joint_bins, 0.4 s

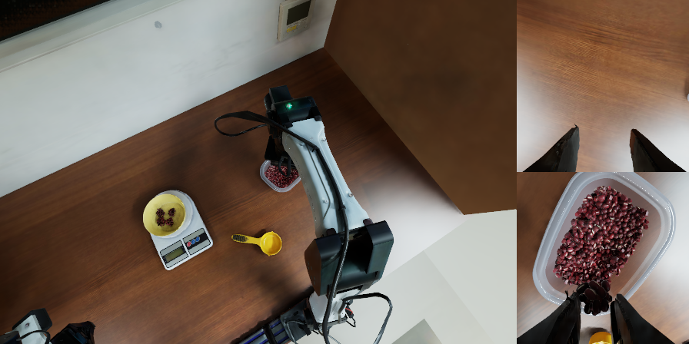R joints -16 118 107 -80 5 28, 380 -366 134, -3 -8 -100, -68 -72 8, 20. L joints -11 68 60 -63 -9 -24, 250 228 168, 32 9 -94, 27 -96 0, 41. Camera 226 -196 726, 27 -14 -95, -49 -87 0

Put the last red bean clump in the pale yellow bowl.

143 121 119 134 127 132 50 128 128 128 128 128 128 108
